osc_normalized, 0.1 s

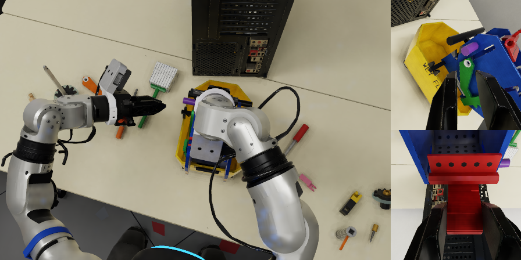R 372 21 256, 52 7 -85, -10 99 3, 32. L 354 132 195, 49 -78 -39, -44 -60 66, 18. Camera 81 -28 942, 31 10 -95, 30 -96 0

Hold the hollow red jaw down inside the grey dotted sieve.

[-0.001, 0.000, 0.018, 0.000, 0.000, 0.000, 1.00, 0.000, 0.000, 0.000, 0.000, 0.000, 0.000, 0.55]
